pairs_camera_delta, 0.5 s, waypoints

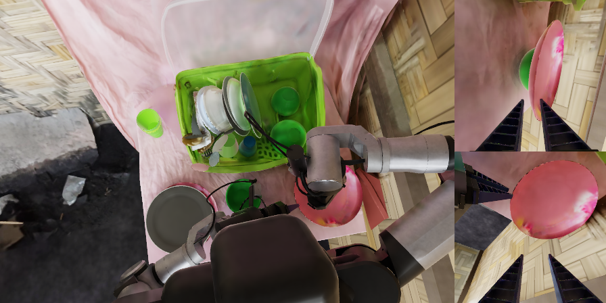R 288 132 841, 27 40 87, 63 -76 15, 40. L 219 179 974, 82 -22 54, 42 -40 -81, 25. Camera 1076, 0 -25 -97

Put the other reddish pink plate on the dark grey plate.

R: position x=+0 y=+0 z=+0 grip=+1 | L: position x=+13 y=-3 z=+8 rotation rx=+0.1 ry=+0.1 rz=+0.1 grip=+1
